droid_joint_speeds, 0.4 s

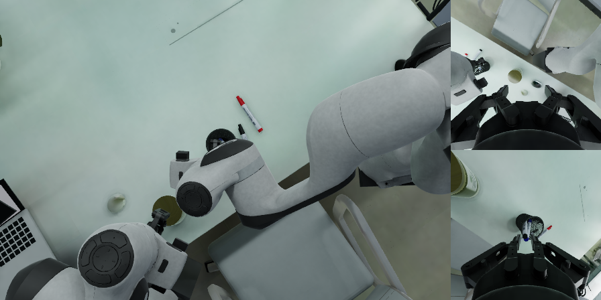R joints -14 10 23 -128 -27 122 -13, 250 19 164, 22 -31 -93, 75 -55 36, 26. L joints 6 -66 7 -163 6 95 54, 160 250 335, -1 2 -100, -50 87 2, 85. Camera 131 90 1159, 13 -10 -99, -56 -83 1

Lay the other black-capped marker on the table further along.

[0.01, 0.14, -0.03, -0.01, -0.18, 0.07, -0.01, 0.69, 0.00, 0.00, 0.00, 0.00, 0.00, 0.00, 0.00, 0.00]
